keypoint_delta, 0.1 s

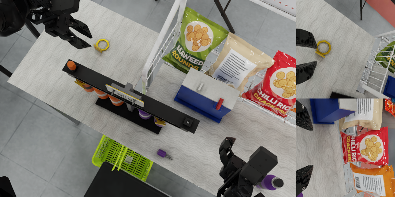R 296 836 79, 43 70 56, 80 0 -61, 80. L -209 883 454, 51 86 -2, -4 0 -100, 33. Camera 975, 0 96 26, 100 0 0

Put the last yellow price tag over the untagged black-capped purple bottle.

R504499501498502501504501493 L499502502497502503499502494
